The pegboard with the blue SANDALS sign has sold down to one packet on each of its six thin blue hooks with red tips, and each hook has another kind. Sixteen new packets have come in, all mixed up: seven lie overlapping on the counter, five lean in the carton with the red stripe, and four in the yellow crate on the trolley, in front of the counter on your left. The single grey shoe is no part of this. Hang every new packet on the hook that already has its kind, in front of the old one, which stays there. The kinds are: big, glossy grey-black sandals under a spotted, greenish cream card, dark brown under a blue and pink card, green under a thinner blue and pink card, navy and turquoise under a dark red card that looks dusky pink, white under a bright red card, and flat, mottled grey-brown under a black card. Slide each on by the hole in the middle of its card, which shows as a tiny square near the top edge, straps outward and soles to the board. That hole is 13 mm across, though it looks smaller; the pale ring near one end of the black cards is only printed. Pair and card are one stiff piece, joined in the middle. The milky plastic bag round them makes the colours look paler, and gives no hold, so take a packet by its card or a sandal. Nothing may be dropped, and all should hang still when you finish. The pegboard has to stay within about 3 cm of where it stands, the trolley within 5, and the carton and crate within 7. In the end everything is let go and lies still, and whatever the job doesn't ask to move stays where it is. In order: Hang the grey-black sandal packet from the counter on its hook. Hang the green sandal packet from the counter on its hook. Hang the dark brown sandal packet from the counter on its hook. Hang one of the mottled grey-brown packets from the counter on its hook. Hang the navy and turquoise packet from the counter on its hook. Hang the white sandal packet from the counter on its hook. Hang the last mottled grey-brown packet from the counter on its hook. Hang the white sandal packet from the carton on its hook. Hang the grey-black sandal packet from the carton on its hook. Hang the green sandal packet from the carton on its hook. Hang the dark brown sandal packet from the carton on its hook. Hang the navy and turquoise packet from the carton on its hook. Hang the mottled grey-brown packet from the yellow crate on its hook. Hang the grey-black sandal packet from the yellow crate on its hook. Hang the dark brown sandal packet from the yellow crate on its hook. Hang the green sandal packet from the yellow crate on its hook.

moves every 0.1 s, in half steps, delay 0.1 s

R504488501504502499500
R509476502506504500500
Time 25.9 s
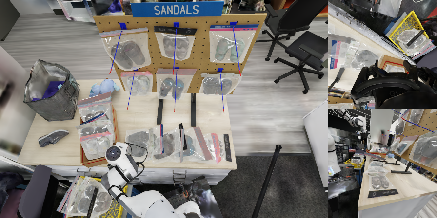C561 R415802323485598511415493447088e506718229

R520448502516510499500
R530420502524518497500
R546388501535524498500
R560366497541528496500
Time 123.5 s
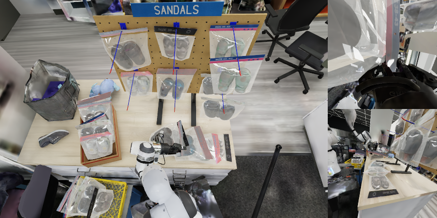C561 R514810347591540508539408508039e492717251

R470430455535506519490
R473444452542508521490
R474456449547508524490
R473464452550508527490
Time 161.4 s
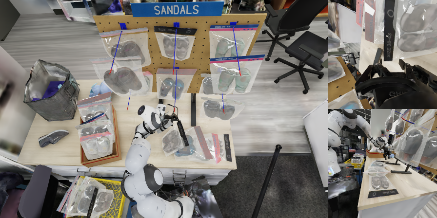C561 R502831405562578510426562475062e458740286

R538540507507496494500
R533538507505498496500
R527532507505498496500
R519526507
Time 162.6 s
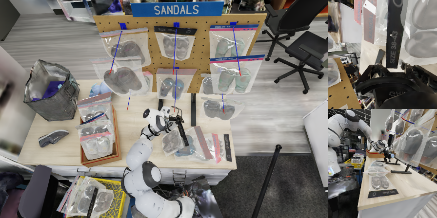C561 R512841407565575512429566475061e456745290

R499508502503498503460
R497506503505498503460
R497504503505496503460
R499504502503498503460
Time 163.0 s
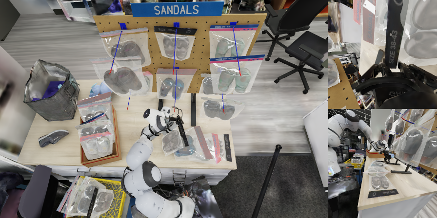C561 R512841407565575512429566475043e456745290

R498504501503498503460
hold
hold
hold
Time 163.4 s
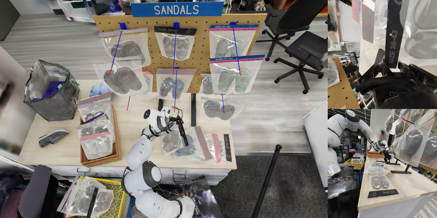C561 R512842408565575513429566475043e456745290

R499498496
R499498496
R499498496
R499498496
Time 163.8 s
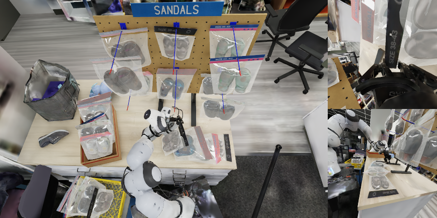C561 R512842408564576514428565476043e457745290

R499498496
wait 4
R497492497
R497484497
R493462496
R491440497
R485412492499500496490
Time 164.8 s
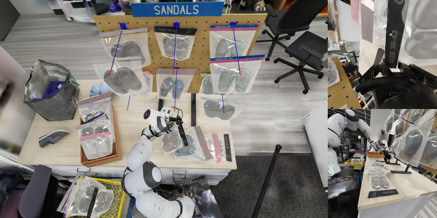C561 R511841408563576514428565476043e457744289

R480392489500500492490
R476384484501496483490
R477384480503492474490
R477394473508490464490
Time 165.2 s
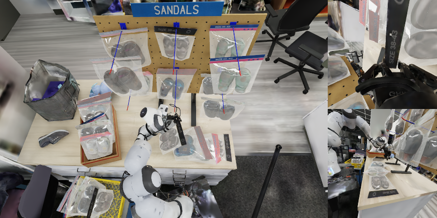C561 R507828406565574516429567477043e456740283

R480404466511488455490
R479402465515486452490
R478392467518484449490
R474372475521480452490
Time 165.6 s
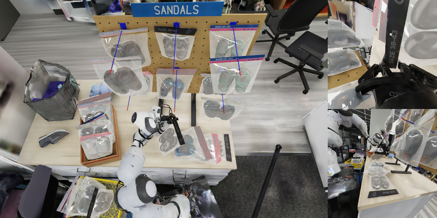C561 R502815402574563524442578475043e452738271

R470356482522478456490
R462344486522474462490
R459336487522472468490
R456332484522472475490
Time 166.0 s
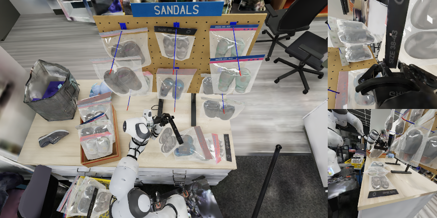C561 R495798398579548538458588477043e447737257

R452332481518470478490
R451330477515468481490
R450330473511466482490
R450330467509466483490
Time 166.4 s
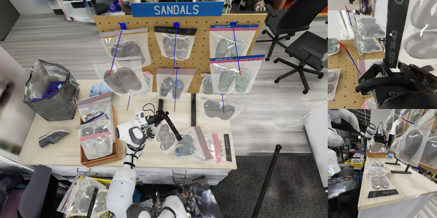C561 R487776395575540553466592479043e449735243

R449330463509464483490
R452330460510462484490
R456328457510460484490
R464326457510460484490
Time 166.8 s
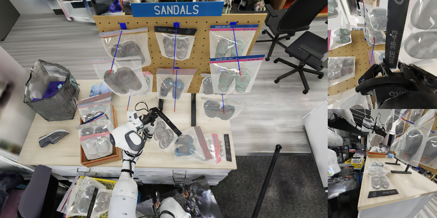C561 R479755391564537567471593477043e456732230

R470324457510458484490
R479322458512456486490
R485320458514454485490
R494322460517454487490
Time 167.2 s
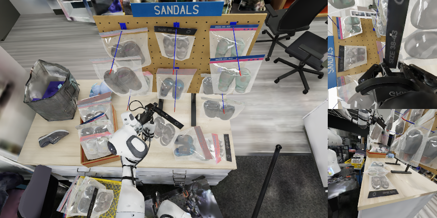C561 R474732386549532581478595476043e465729220

R496322459519454488490
R501324460524454489490
R502326460524454491490
R506328458527454492490
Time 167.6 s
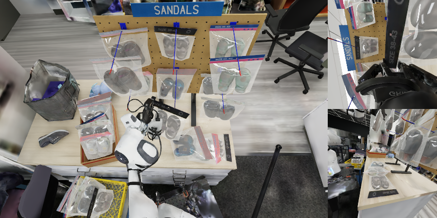C561 R474708381530523593486597481043e478727213

R508330458529456491490
R509336466527460492490
R507344473525466493490
R502364487521476494490
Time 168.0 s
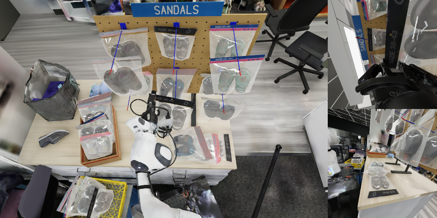C561 R477688377509511599489599490043e491725210

R499380498517484493490
R497404503513490494490
R495420506508494493490
R498434499508496493490
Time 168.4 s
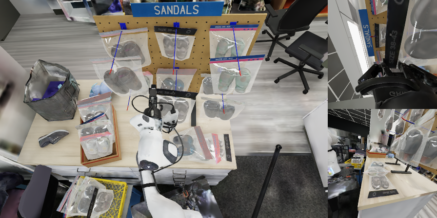C561 R478677377501506600490599495043e498723213

R498444494507498494490
R500450487507500496490
R502454485507500496490
R503454482507500496490
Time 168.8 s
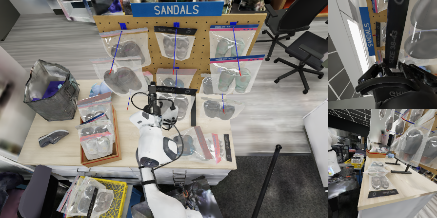C561 R477676379500505600491599495043e499722216

R503454482507500496490
R503460482505500496490
R503474489
R502490493
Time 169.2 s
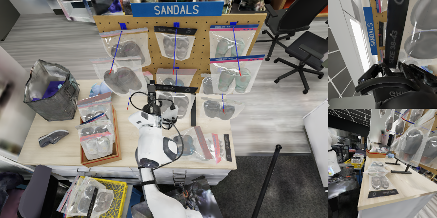C561 R477670378500502600492600498043e499722216

R503502495
R501508498
R501508498
R501506498
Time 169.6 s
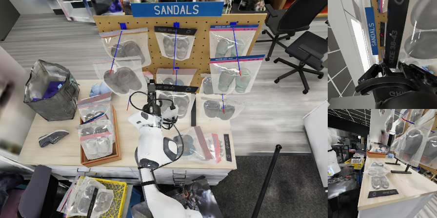C561 R477669377500502600492600498043e499722216

R501504498
R499504498
hold
hold
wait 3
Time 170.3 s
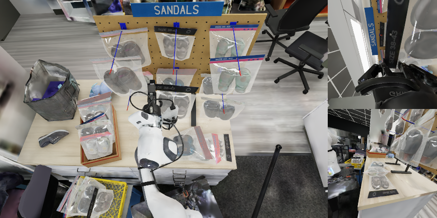C561 R477670377500503600492600497043e499722215

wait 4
R501494504
R500490506
R503478516
R503468524
R504458534
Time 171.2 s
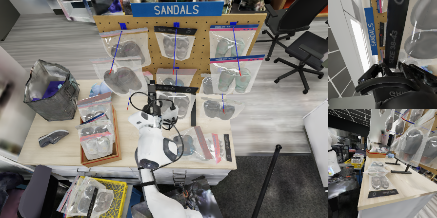C561 R477670377501503600492600497043e499722216

R505452544
R503458545
R501464546
R500472542
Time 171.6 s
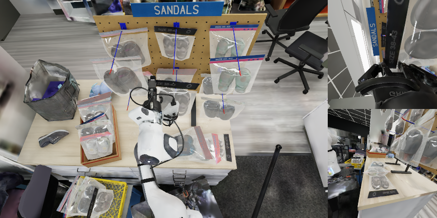C561 R478665380501502600492600498043e500721219

R500478534
R500482527
R501484525
R502486520
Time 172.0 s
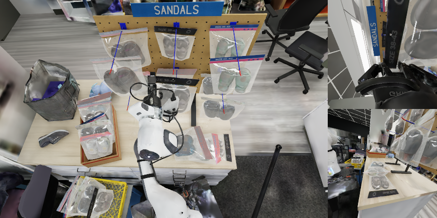C561 R478664383501502600492600498043e500719223

R503486516
R502488514
R502488514
R502490514
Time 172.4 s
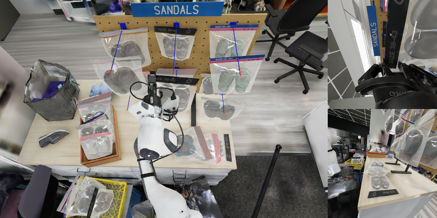C561 R478663384501502600492600498043e500719224

R502490514
R502490512
R499492511
R500496506
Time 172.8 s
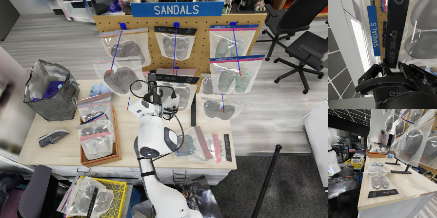C561 R478662385501503600492600498043e500719225

hold
hold
R501500496
R501502496
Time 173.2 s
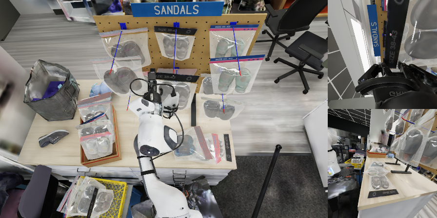C561 R478662386500502600492600498043e500719226

R501502496
R501502496
R501502496
R501502496
R501502496
R501502496
R501504498
R499504498
R499504498
R499504498
R500504500
R501504502
R500504506
R500502508
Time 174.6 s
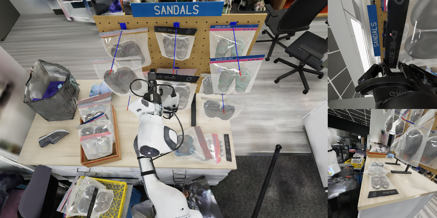C561 R478662385500503600492600497043e500719226

R501500510
R502500512
R501498516
R501498518
R502496520
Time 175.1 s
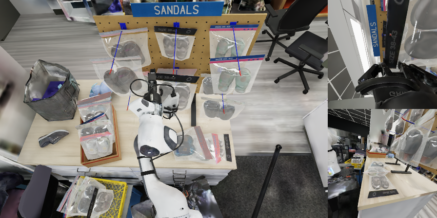C561 R478663386500503600492600497043e500719226

R502494520
R502492522
R502490522
R501488523
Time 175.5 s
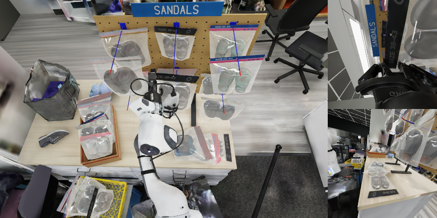C561 R478664387501504600492600496043e500718226

R501488525
R501486525
R501484525
R501484525
R501484525
R501484525
R501484525
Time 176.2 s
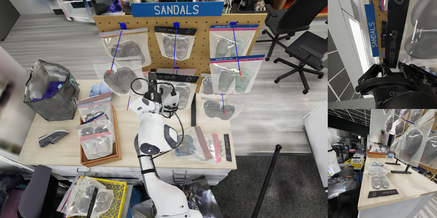C561 R479665388501504600492600496043e500718227

R502486522
R503488516
R503494510
R502496499
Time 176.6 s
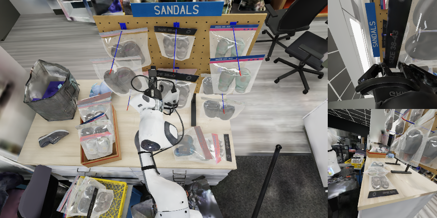C561 R479663391500503600492600497043e500718230

R500496492
R500498485
R500500487
R498504488
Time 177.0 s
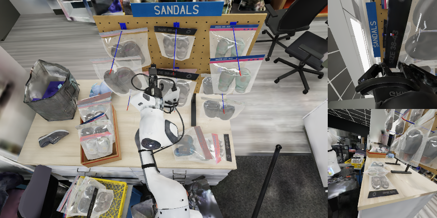C561 R479662392500502600492600498043e500717231

R500506492
R500510494
R501510496
R501510496
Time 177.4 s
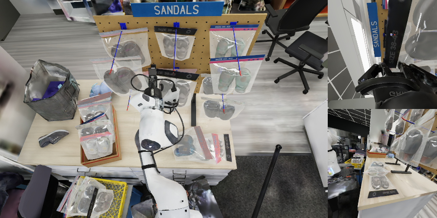C561 R479662391500502600493600498043e500717231

R499508498
R499506498
hold
hold
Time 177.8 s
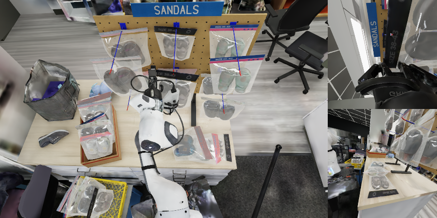C561 R479663391500502600493600498043e500718230

hold
hold
hold
hold
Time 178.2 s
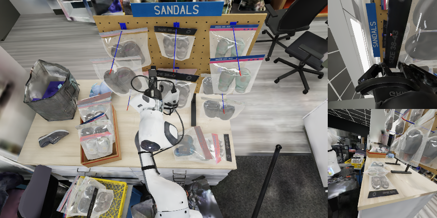C561 R479663391500503600492600497043e500718230

R500498494
R499498490
R498500473
R497502461
R496512451499496498490
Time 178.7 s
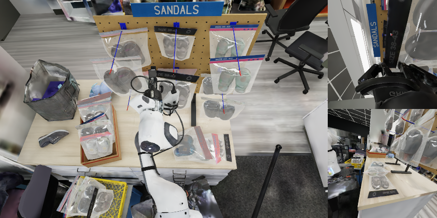C561 R479663389501502600492600498043e500718228

R495520447
R494526452499494498490
R492530459499492498490
R493528469502490499490
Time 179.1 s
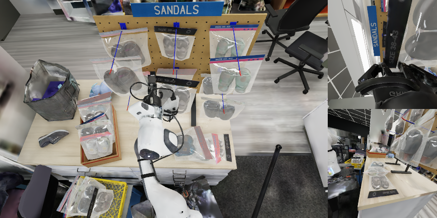C561 R478664383501502600493600498043e500720222

R495524476502490499490
R496520480502490499490
R495516485504490499490
R494512487504488499490
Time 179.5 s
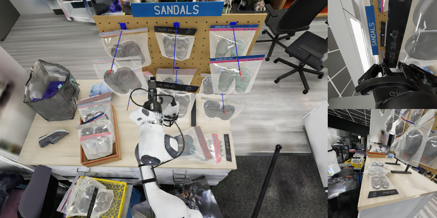C561 R478668379499503600493600497043e501721218

R492512488504488499490
R493510490503488497490
R494506493503490497490
R496502495503492497490
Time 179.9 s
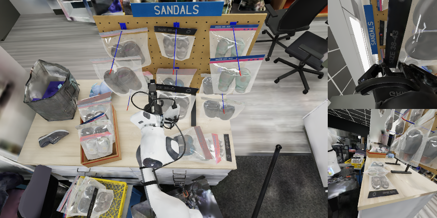C561 R477670377497502600492600497043e502722216

R498498499503492497490
R496496499503492497490
R496494501503492497490
R496494501503492497490
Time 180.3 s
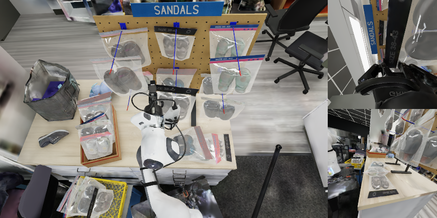C561 R477670377496502600492600497043e503722215

R496496501503494497490
R497498503
R497500503
R497500503
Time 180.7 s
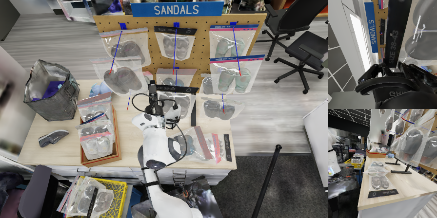C561 R477670377494501600494600499043e504722216

R497498503
hold
hold
R500494506
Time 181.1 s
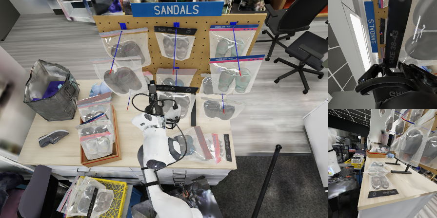C561 R477670377493501600494600499043e505722216

R500490508
R501478516
R501466525
R502458533
R504454541
